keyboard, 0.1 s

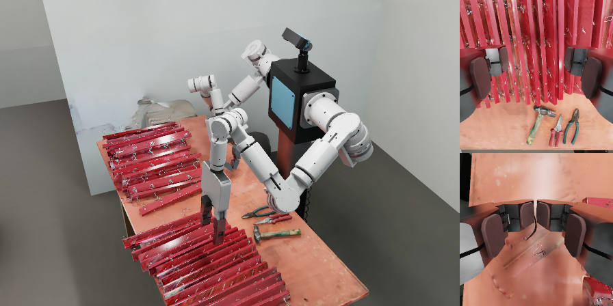R 10 1238 1663, 20 91 -36, -87 0 -49, 15. L -70 1134 1127, -9 99 -6, -42 2 91, 101. Camera 1298, 0 56 83, 100 0 0

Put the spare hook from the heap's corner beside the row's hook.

R> a1 f1 w6 x1 L> x1
